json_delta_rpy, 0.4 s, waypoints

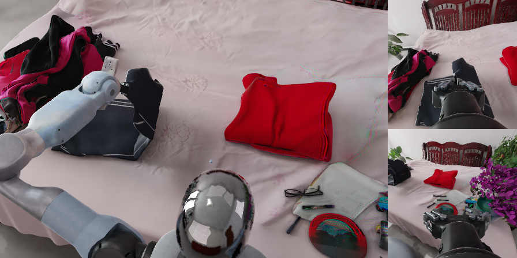R 300 -446 272, 77 31 -55, 39 -92 2, 103. L 625 498 291, 68 16 -71, 7 -99 -15, 9. Camera -381 -92 1490, 59 19 -78, 31 -95 0

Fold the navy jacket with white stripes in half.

{"left": {"position": {"x": -10.1, "y": 52.1, "z": -3.8}, "rotation": {"roll": -0.8, "pitch": -1.0, "yaw": 0.6}, "grip": 0.00}}
